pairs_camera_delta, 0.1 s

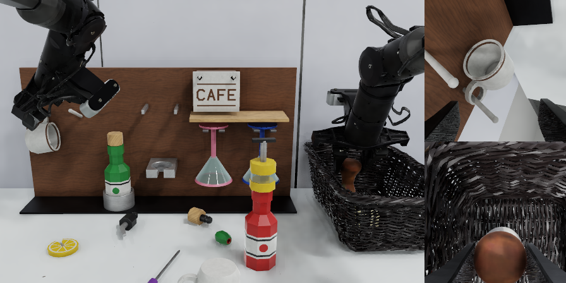R 255 45 807, -2 71 71, 100 0 3, 43. L -290 -52 747, -48 54 70, -36 60 -71, 66. Camera 355, 0 -96 -28

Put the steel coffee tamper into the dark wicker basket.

R: position x=+0 y=-6 z=+1 rotation rx=+0.8 ry=-0.1 rz=+0.1 grip=-11 | L: position x=+0 y=+0 z=+0 rotation rx=+0.1 ry=+0.0 rz=-0.1
